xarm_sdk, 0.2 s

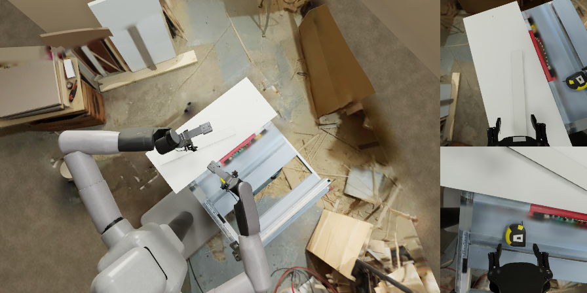R 436 51 78, -2 18 -98, 99 16 1, 70. L 417 310 146, 28 -1 -96, -27 -96 -7, 70. Camera 410 89 1201, 9 10 -99, 78 -63 0
right.set_servo_cartesian([436.2, 51.0, 78.2, 179.7, -10.2, 99.2])
right.set_gripper_position(850)
left.set_servo_cartesian([416.7, 309.8, 146.1, -175.8, -15.9, -16.9])
left.set_gripper_position(842)

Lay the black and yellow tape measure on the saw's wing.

right.set_servo_cartesian([434.2, 53.2, 54.2, 180.1, -10.0, 99.1])
left.set_servo_cartesian([416.6, 309.7, 146.1, -175.9, -15.9, -16.7])
left.set_gripper_position(850)
